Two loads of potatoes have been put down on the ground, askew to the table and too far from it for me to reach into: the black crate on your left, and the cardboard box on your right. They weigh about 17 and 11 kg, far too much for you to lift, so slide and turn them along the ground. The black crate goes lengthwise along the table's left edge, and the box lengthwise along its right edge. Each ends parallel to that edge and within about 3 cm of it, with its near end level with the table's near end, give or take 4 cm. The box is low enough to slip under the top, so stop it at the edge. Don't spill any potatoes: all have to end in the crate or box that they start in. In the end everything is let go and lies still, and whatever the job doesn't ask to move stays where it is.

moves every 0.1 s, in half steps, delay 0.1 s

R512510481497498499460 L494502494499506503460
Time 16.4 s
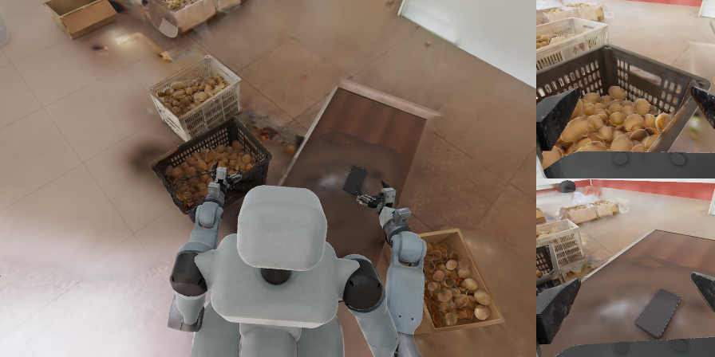C560 R598747395482528594598502518102e597754238 L460783438516526595598501483101e435778277

R526520461494494496460 L486502490497512503460
R541530447490494495460e519430445 L474502488496514506460e422476500
R546534443489494493460e522420443 L474502486494516506460e418472502
R544538440487494494460 L477504483494518508460
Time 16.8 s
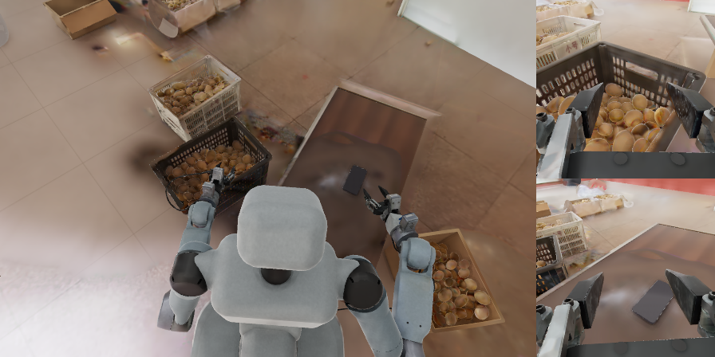C560 R602750387478532592597501523056e598747232 L458784436524529593597503474055e426775277

R531526461492498496460 L486502490498510505460
R532520463494498496465 L482504491497510503466
R531526451492494496478e506448468 L483504487495516504480
R547534441490494495493e506440468 L470504487496516508494
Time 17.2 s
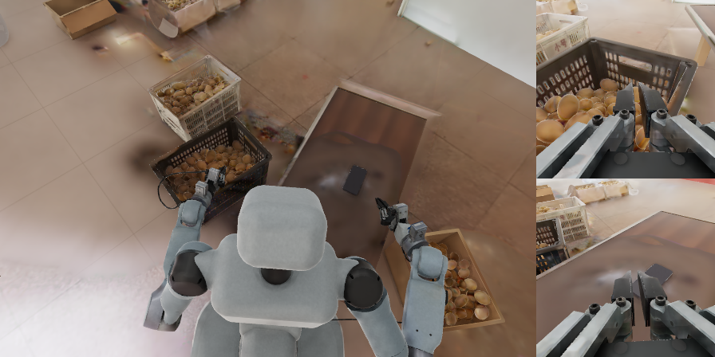C560 R608755378475537590596499527004e599738225 L455784433533532589593505464003e417771277

R531526461492496496500 L482502491498508505500
R532522463492498496500 L482504491497508503500
R531524451492494494500 L484504484495514504500e447466506
R545532442489494493500 L472504487494516506500e437458508
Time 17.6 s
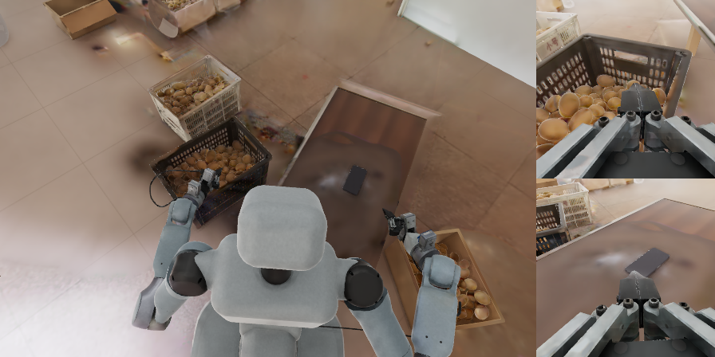C560 R614760369472542586595498532000e599730221 L452785431539535585589506456000e409767278

R533522461492496496500 L482506491496512506500
R531522461492496496500 L482504491498510505500
R534526452492494494500 L483504487497514503500
R545532442490494495500 L474504486496516506500
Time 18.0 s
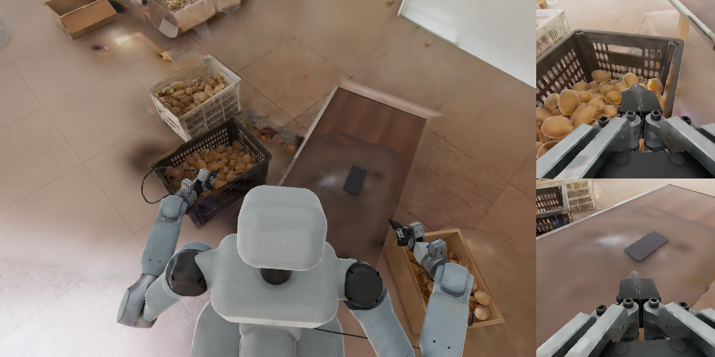C560 R620765360470548582593497536000e599726219 L449785428546539579584508447000e400761279

R531520461494498496500 L480504492498510505500
R532520463494498496500 L482504491497510503500
R532524453492494496500 L483506487495514504500
R544532440490494495500 L472504487494516506500
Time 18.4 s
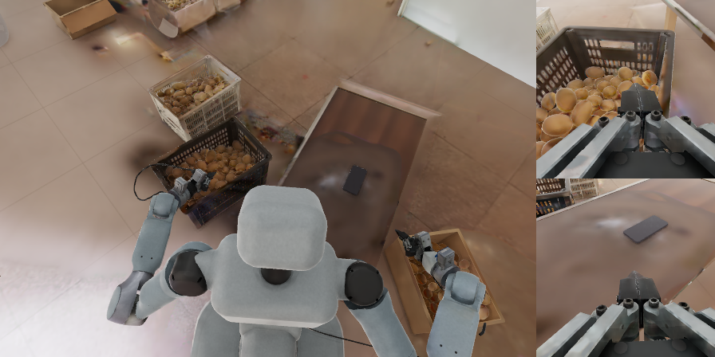C560 R625769351468553579592496540000e599722217 L445786426553543574579509439000e394756281

R531520461492496496500 L482502491498510505500
R529520462492496496500 L481502494498510505500
R532524453492492494500 L483506487495514504500
R542532440490494495500 L474504488496516506500
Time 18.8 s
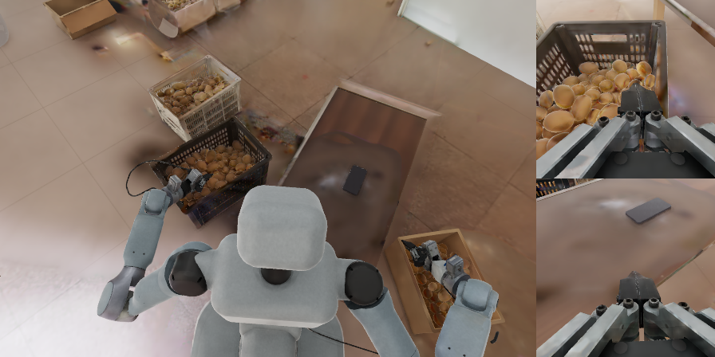C560 R631774342466558574589496545000e601718217 L442787423558547567572509431000e389751283

R529520462494498496500 L483502493497510503500
R529520462494498496500 L481502494497510503500
R534524452492494496500 L481502488496514506500
R544532440490494495500e522462503 L474502488496516506500
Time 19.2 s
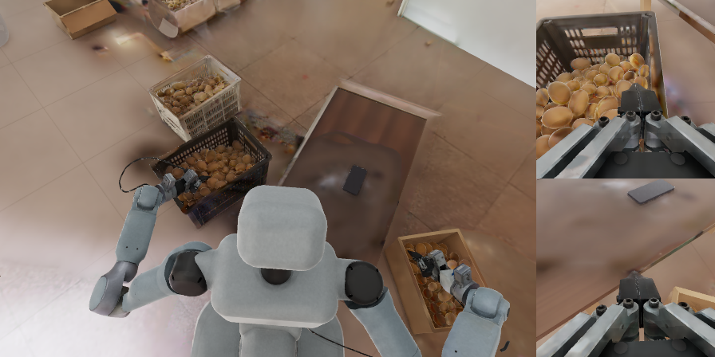C560 R637779334465562570587495548000e602715217 L438787421562550560565509425000e384746286

R529520462492496496500e520460502 L485500495497510503500
R526522459492496496500 L483504493497510503500
R531526451492494496500 L485504486495516504500
R542532438490494495500e522464509 L474504488496516506500
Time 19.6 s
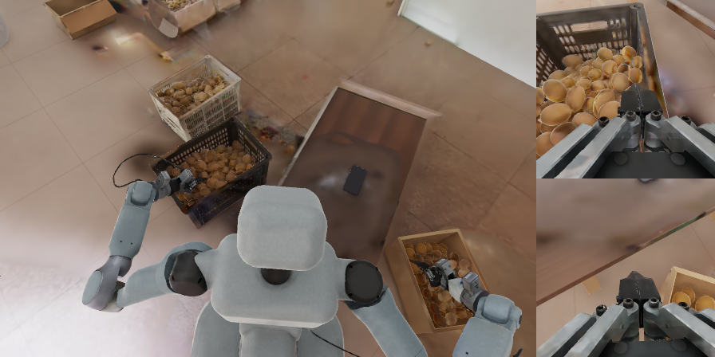C560 R643783325464567565585495553000e606710218 L435788418567553552557509418000e381742289

R528522460492496496500e522458507 L483500495498510505500
R526522459492496496500 L485502493497510503500
R531528449490494497500 L483502487495516504500
R540532439490494495500e526468514 L474504488496516506500
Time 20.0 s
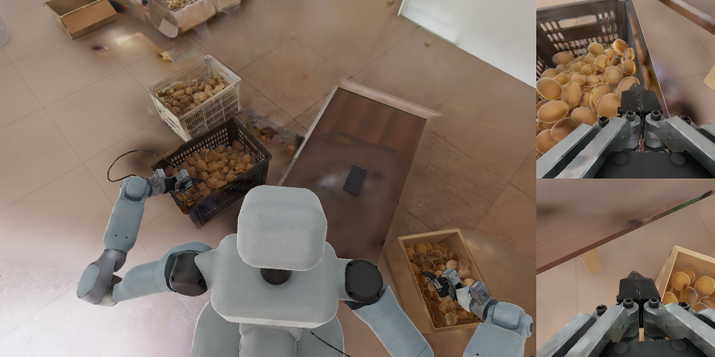C560 R649788316463571560582495557000e609704219 L432788416570557544549508413000e378738293

R526520461492496496500e524460513 L483502495498508505500
R527522456490496497500 L485504493497510503500
R533526448492494496500 L483504487495516504500
R539532437490494495500 L473502490496516506500
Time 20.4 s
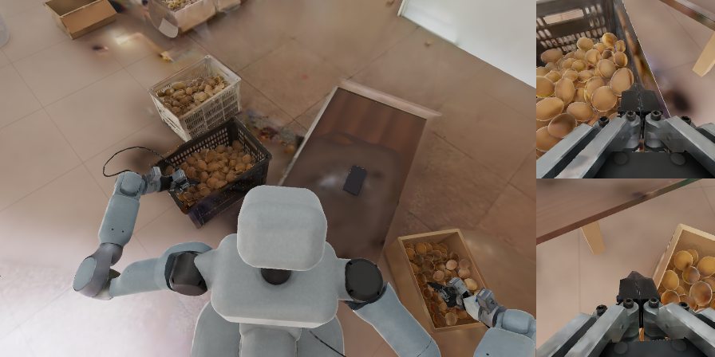C560 R655792307463575554579496561000e614699222 L428789413572560536540507408000e376734297

R526522461492498496500e521470518 L482502496498510505500e486470520
R526520465494496496500e524470521 L483502493498510505500e486466520
R529528445490492497500 L480504486496514506500
R540532433488494496500 L478504487496516506500
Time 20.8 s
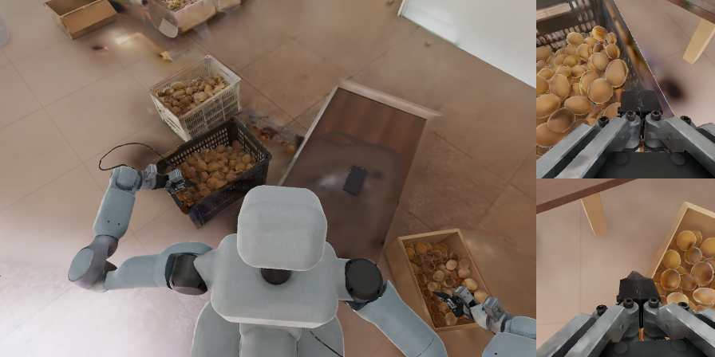C560 R661797298463579549577496564000e618696225 L425789411573563527531506405000e374729302

R528520460492498496500 L485502495497510503500
R525518463494496496500 L483502495497510503500e492472524
R529524456492492496500 L481502490495514504500e490466527
R532524453492494496500 L477504489496514506500
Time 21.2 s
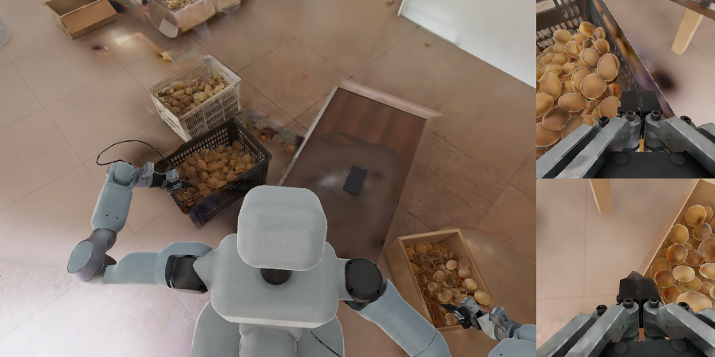C560 R667802289463583543574498567000e620697228 L422790409573566519522504402000e373726307

R528520460494496496500 L485502493498510505500
R515512476e510492511 L490502497
R511510483497500499500e513490512 L495500498498506501500e494478513
R512510479496498499500 L494502494498506501500e493474515
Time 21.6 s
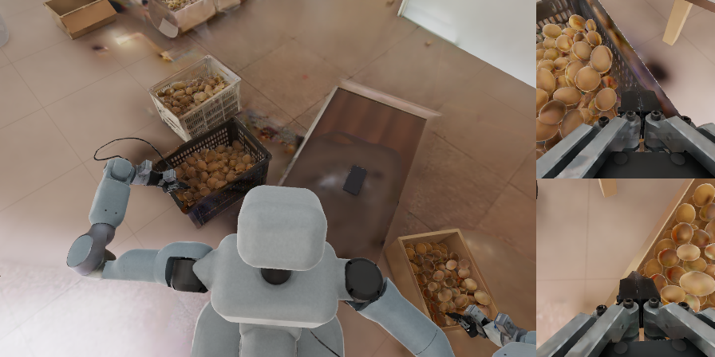C560 R671805282464585539572499570000e623697231 L419790407573568513515502401000e373724310

R513510476 L488502496499506503500
R510508481497498499500 L492502496
R510508486 L496500499499504503500
R509508488497498499500 L497502497e495480510
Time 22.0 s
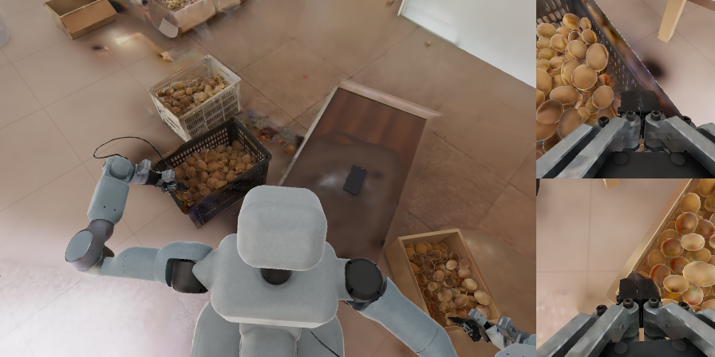C560 R673807279464586537571500571000e625697232 L417790406572569509512501401000e372721312

R509508488 L497500499500504500500e495476510
R509506488497498499500 L492502494
R505504490 L495500498498502501500
R502502495
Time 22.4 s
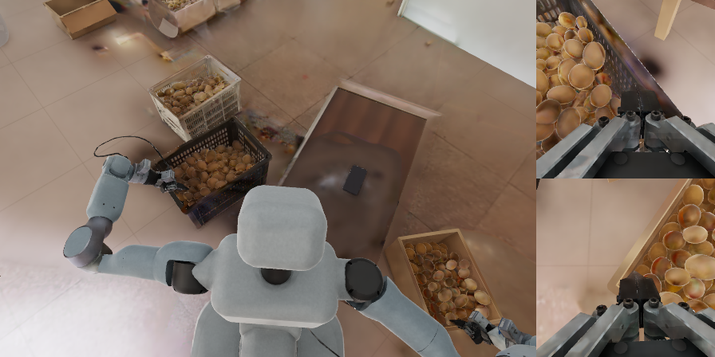C560 R675808276464587535570500571000e626698233 L417790406572569507509501400000e371719314

hold
hold
hold
R497516499 L503514497
R497530499 L502524493
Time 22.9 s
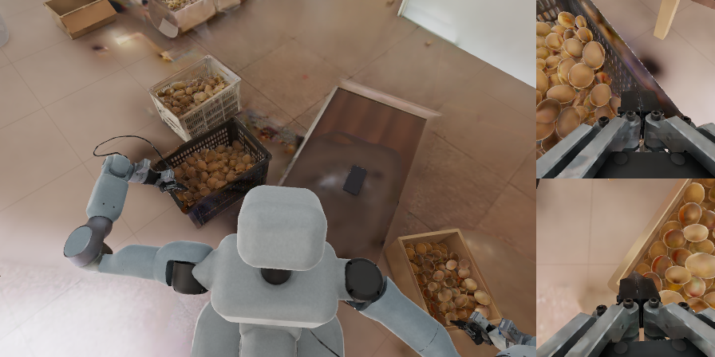C560 R675808276464587535570500571000e626699234 L416790406572569507509500400000e372719314

R497548497 L504542488
R497558497 L505552485
R494564496 L507556483e501498502
R494564496 L505556483e499498504
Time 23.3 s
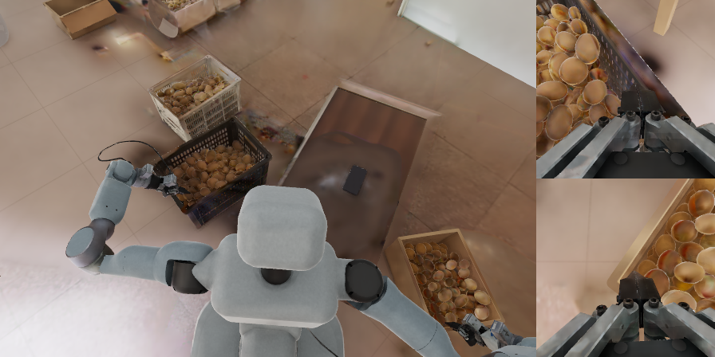C560 R674818275464587534570500572000e627704236 L418798404572569507509501400000e372721314

R492564496 L501554485
R493564498 L503552490
R494556500 L505550490
R492548503 L506544492
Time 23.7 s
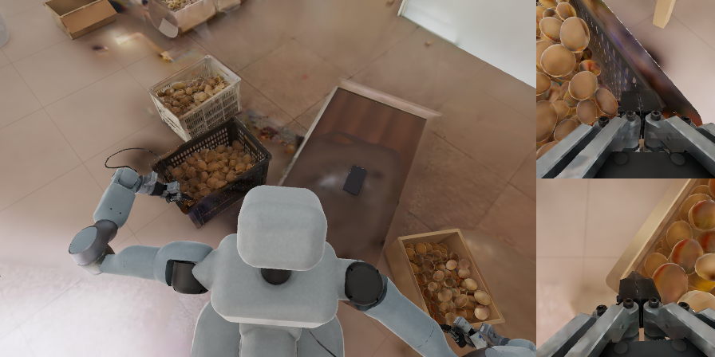C560 R673831274464587534569501572000e627713238 L418809402572569507509500400000e373722314

R491530503 L504526492
R491514503e487520494 L506514492e496488501
R490506497e490508491 L506506492e494482500
R488504496 L505502490
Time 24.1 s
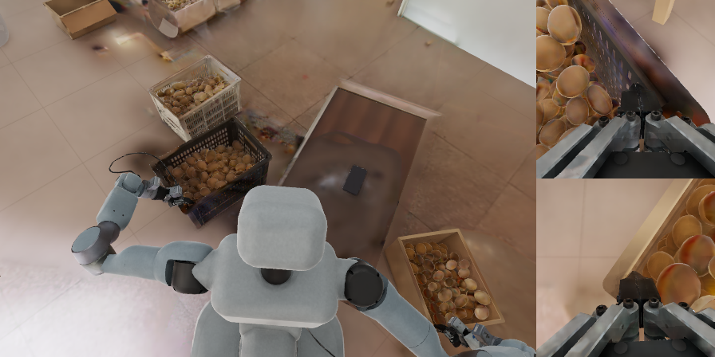C560 R671836275464587535570500572000e625719238 L420814400572569507509500400000e373723315

R483506487496498501500 L513502483498504501500
R476510479495496504500 L520508472496508499500
R472512468494496506500 L523510469495508498500
R466514459492496507500 L526512459492510496500
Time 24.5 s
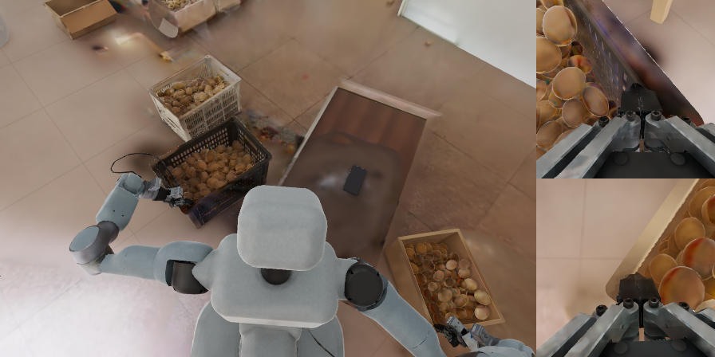C560 R670836275465587535569499572000e624719237 L420814399571570506509500400000e373722314

R464514458490496508500 L528512458492510496500
R464514458490496508500 L528510458492510494500
R462514458490496508500 L530510458492510494500
R462514458490496508500 L530510458492510496500e499492503
R462514458492496507500 L530510458492510496500e497490503
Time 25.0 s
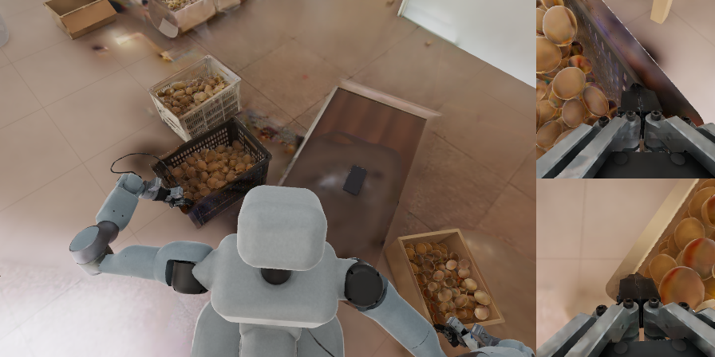C560 R670836275465587535570499572000e624719237 L420814399571570507509500400000e372721314

R460514459492496507500 L531512455492512496500
R460514459492496507500 L531510455494512494500
R457514458490496508500 L533510454494510494500
R457514458491496510500 L533510454492510494500
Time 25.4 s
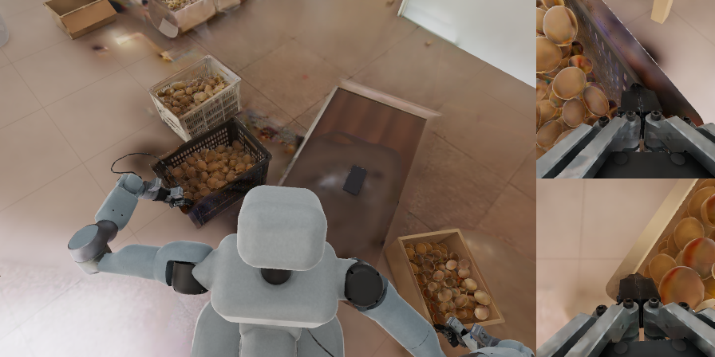C560 R670836275465587535570499571000e624719236 L420814399571570507510501400000e372720315

R456514458491496510500 L535512454492512494500
R456514458493496509500 L535510454492512494500
R454514459493496509500 L535510454492512494500
R454514459493496509500 L536510453492512494500
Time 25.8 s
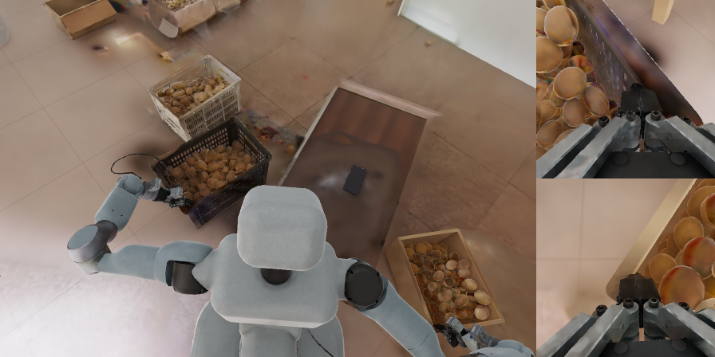C560 R670836275466587536571499571000e624719236 L420814399572569508510501401000e372719314

R454514459491496510500 L536510451492512494500e499492503
R454514459491496510500 L538510451492512494500e499492503
R454514459491494510500 L538512451492512494500
R452514460493494509500 L540510450492512494500
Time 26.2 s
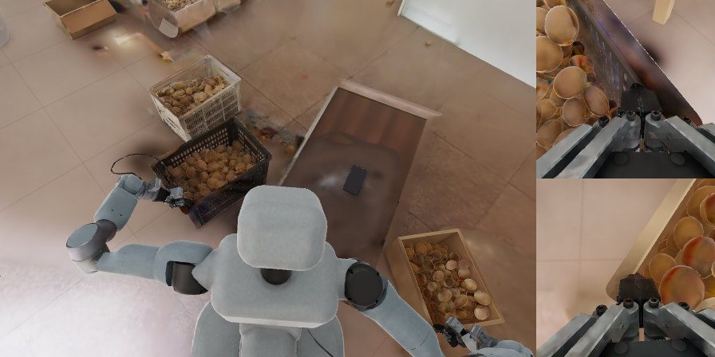C560 R670836275466587536571499570000e623719236 L420814399571569508511501401000e371718315

R452514460493496509500 L540510450492512494500
R452514460493496509500 L541510449492512494500
R454514459491494510500 L541510449491512493500
R454514459491494510500 L543510447491512493500
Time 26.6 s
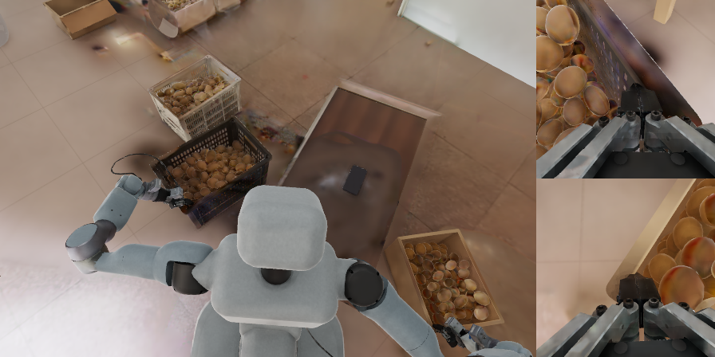C560 R669836275466587537572499570000e623718235 L420814399571570509511501401000e371717314

R452514460491496510500 L543510447491512493500
R452514460491496510500 L543510447491514493500
R452514460493494509500 L544510446491514493500
R452514460493494509500 L544510446491514493500
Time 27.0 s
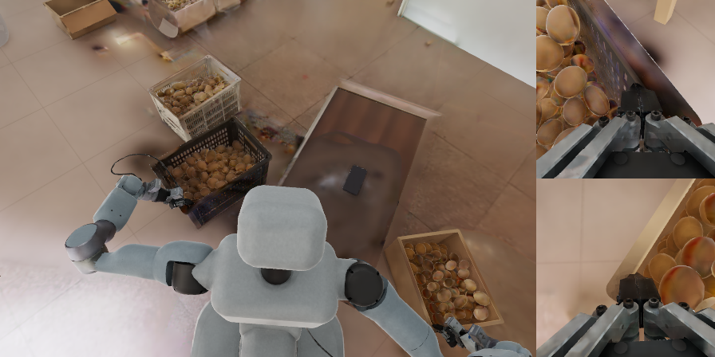C560 R669836275466587537572499569000e623718234 L420814399571570509512501401000e371717314

R452514460493494509500 L546510445491514493500
R452514460491494510500 L546510445491514493500
R452514460491494510500 L548510445491514493500
R463512467494496508500 L539508454494512494500
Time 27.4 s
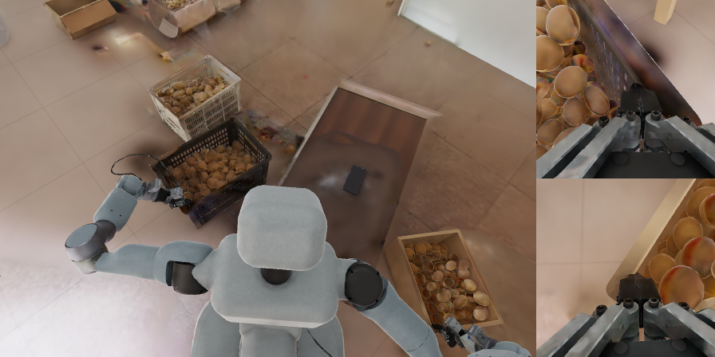C560 R668836275466587537572499569000e622718234 L420814399571570509512501401000e371717314

R472510474496496506500 L532506465494510494500
R477508478496496506500 L528504471494510494500
R481506481496496506500 L523504475496510495500e501500508
R484506484496498506500 L520502480496508495500e501498508
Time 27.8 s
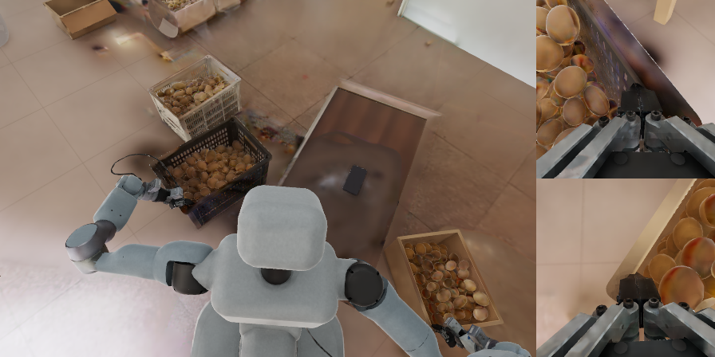C560 R668836275466586537572499569000e622718234 L420814399571569509511501401000e371717314

R487504488497498503500 L517502483497506497500
R492504490 L514500486499506496500
R495502493499498503500 L512500492499506496500
R499502496 L509500495
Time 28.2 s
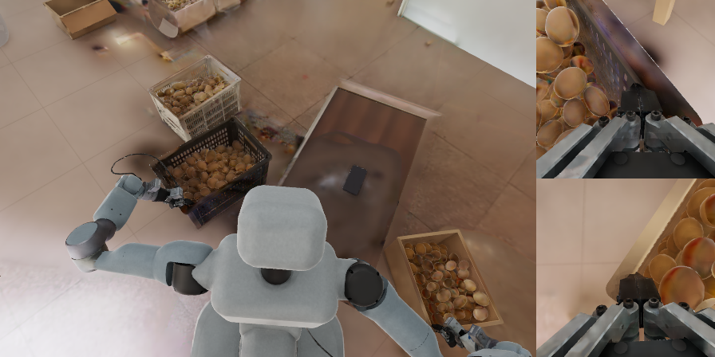C560 R668836275465586537572499570000e622719235 L420814399572569508510501401000e371717315

R496502495 L509500495
R496502495 L508500493
R496502495 L510500492
R496502495 L510500492
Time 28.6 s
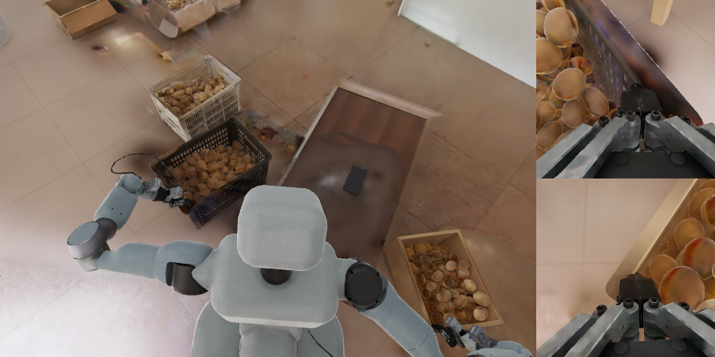C560 R668836275464586537571500570000e623719235 L420814399572569507509500400000e372718316

R496502495 L510500492
R496502495 L510500492
R496502495 L508500493
R497502497 L508500493
R497502497 L508500493
R499502496 L508500493
R499502496 L508500493
R497502497 L508500493
R499502496 L508500493
R499502496 L508500493
R497502497 L508500493
R488506489496498501500 L517506481497504499500
R478508485494494502500 L523512469494508500500
R470510475493494505500 L531516457491512499500
R462514465492494507500 L540516445490514495500
R459514463492494507500 L541516443490514495500
